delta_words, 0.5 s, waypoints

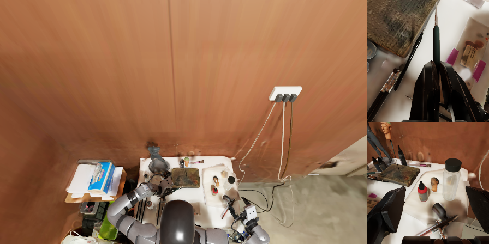R 272 902 223, -36 25 90, 93 6 36, 80. L -77 1004 304, 61 77 17, 47 -17 -87, 7. Camera 1087, 0 76 65, 100 0 0

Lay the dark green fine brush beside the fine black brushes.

R tipaway 0 L left 64 up 14 near 61 tipnear 6 ccw 29 tipright 5 close 7
